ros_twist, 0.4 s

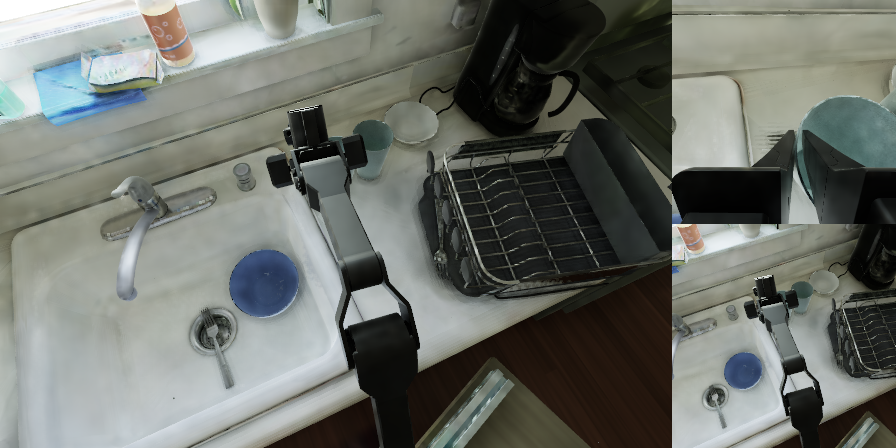R 540 -307 122, 57 -46 -68, -51 -85 14, 4. Camera 150 -1 750, 34 -32 -88, -68 -73 0

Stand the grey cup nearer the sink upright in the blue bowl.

twist: {linear: {x: -0.025, y: 0.081, z: 0.102}, angular: {x: 0.03, y: -0.06, z: 0.04}}
gripper: {position: 0.000}
